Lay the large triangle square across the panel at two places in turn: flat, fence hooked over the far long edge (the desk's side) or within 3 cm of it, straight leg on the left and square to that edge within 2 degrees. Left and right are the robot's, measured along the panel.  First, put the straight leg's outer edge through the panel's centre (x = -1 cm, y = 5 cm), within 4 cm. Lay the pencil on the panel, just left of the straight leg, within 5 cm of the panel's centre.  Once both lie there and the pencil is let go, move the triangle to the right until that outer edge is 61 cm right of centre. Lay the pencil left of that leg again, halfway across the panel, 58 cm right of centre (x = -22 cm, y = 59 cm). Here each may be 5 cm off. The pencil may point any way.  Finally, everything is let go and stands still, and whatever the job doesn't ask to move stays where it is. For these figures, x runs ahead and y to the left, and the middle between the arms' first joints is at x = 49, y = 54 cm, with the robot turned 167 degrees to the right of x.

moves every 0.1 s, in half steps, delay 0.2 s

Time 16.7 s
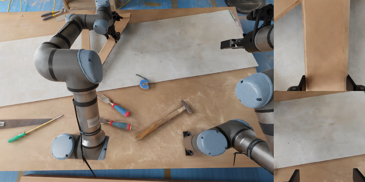C571 R599633346499588548600500502088 L455728427500600499591499459066

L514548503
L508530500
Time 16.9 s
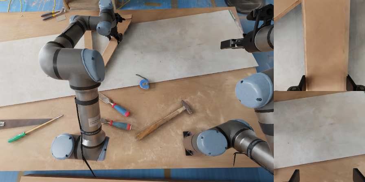C571 R599633346499588548600500502088 L457732428501600499592499460066

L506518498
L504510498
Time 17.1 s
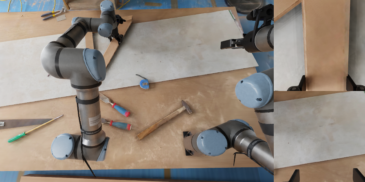C571 R599633346499588548600500502088 L457735429501600499592499461066

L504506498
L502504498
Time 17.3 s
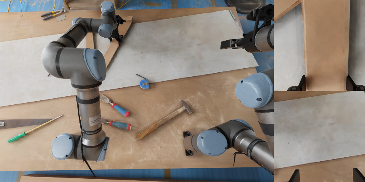C571 R599633346499588548600500502088 L457736429501600499592499461066

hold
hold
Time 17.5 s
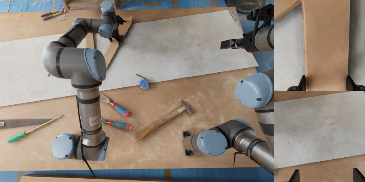C571 R599633346499588548600500502088 L457736429501600499592499461066

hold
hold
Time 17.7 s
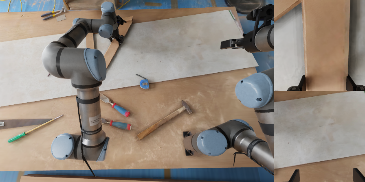C571 R599633346499588548600500502088 L458736428501600499592499461066

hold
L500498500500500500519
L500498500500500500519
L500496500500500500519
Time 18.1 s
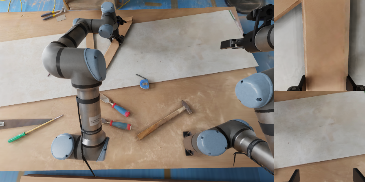C571 R599633346499588548600500502088 L458736428501600499592499461066

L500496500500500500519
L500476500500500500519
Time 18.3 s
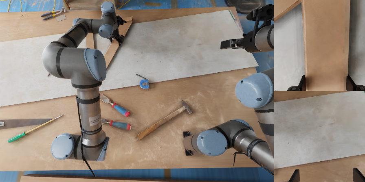C571 R599633346499588548600500502088 L458736428501600499592499461066

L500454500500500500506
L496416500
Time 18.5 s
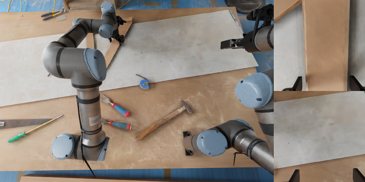C571 R599633346499588548600500502088 L458736428501600498592499461085

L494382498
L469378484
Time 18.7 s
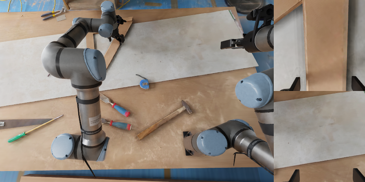C571 R599633346499588548600500502088 L458733428501600498592499461085

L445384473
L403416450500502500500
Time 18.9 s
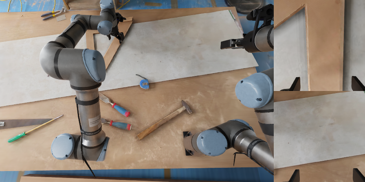C571 R599633346499588548600500502088 L457726428501600498592499461085

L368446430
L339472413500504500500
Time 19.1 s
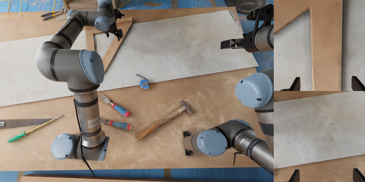C571 R599633346499588548600500502088 L454719426501600499592499461085

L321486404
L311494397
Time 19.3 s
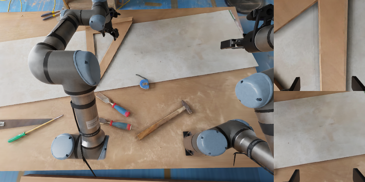C571 R599633346499588548600500502088 L445716422501600498592499460085

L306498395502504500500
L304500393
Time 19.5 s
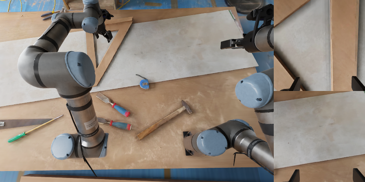C571 R599633346499588548600500502088 L434715416501600499591499460085

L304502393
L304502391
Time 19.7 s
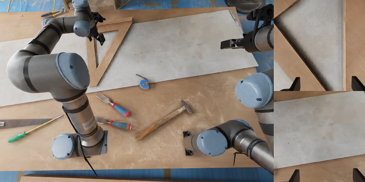C571 R599633346499588548600500502088 L422715410501600499591499459085

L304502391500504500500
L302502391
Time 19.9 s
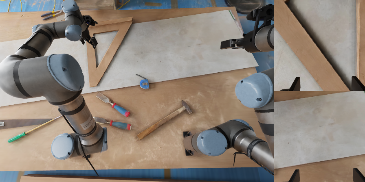C571 R599633346499588548600500502088 L410715404501600499591499458085

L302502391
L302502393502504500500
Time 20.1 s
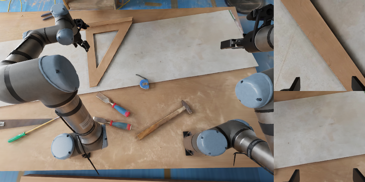C571 R599633346499588548600500502088 L399715397501600499591499458085

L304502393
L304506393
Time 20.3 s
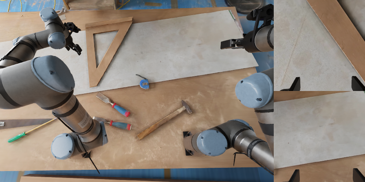C571 R599633346499588548600500502088 L387715391501600499590499457085

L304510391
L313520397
